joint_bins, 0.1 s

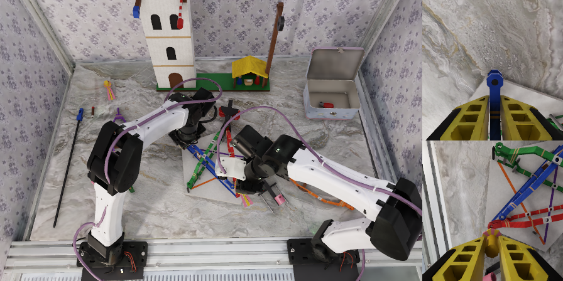R joints 49 78 60 -55 -11 -33, 165 -68 129, 4 34 -94, 99 -11 1, 14. L joints -37 119 91 -59 -11 -77, 348 94 50, 15 12 -98, 67 -74 1, 10. Camera -152 2 953, 49 1 -87, -1 -100 -2

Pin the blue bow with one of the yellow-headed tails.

128 128 128 128 128 128 0 128 128 129 127 128 128 0
